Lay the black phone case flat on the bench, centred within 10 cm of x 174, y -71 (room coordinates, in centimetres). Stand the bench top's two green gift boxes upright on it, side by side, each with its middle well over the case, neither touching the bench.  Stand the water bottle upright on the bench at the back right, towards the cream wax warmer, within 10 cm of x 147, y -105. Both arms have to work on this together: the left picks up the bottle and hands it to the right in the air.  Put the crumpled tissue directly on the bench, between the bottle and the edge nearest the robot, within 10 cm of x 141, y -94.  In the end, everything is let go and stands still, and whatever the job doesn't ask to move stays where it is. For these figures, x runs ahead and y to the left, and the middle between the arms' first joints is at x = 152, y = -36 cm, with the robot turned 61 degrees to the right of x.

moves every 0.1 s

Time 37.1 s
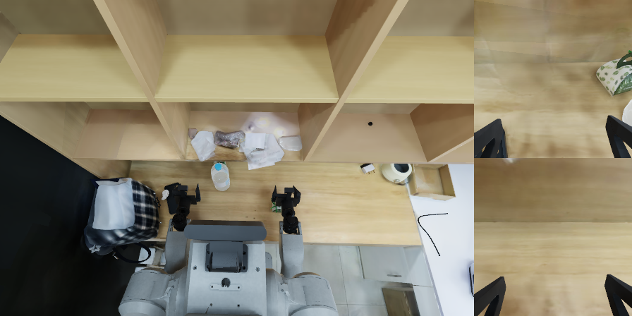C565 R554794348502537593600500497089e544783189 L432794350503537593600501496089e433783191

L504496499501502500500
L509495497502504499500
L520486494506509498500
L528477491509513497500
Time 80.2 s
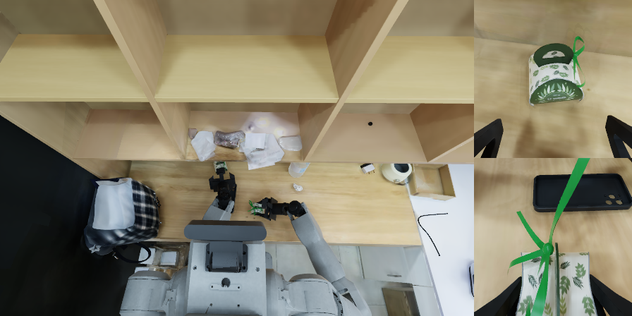C565 R518812322419557513516500599056e599775213 L471808369486557581599501516089e440792224

L504501500
L502501499
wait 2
L500504506501498500500
L498508513502496500500
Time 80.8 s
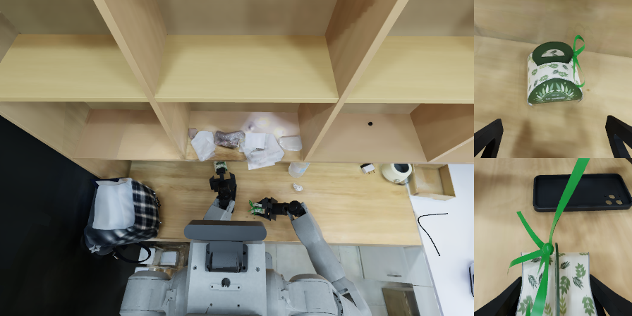C565 R518812322419557513516500599056e599775213 L472810370485556581598500518089e441792225

L496514524502495501500
L495513533503495501500
L492512536502496500500
L490511536e506500530
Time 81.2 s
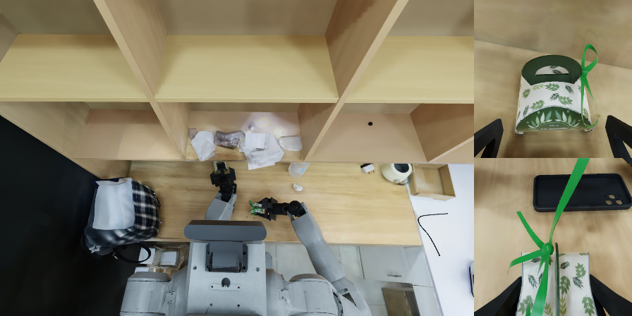C565 R518812322419557513516500599056e599775213 L470816381480554582597501523089e444792234

L494508527
L498505519
L500501509500501500460
L501500503500501500460
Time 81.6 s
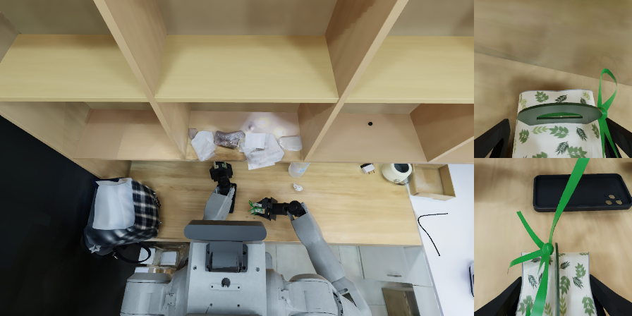C565 R518812322419557513516500599056e599775213 L467818387480554582597501524069e445792240

L501500501500500500460
L501500500500500500472
L501499500500500500472
L500500500500500500472
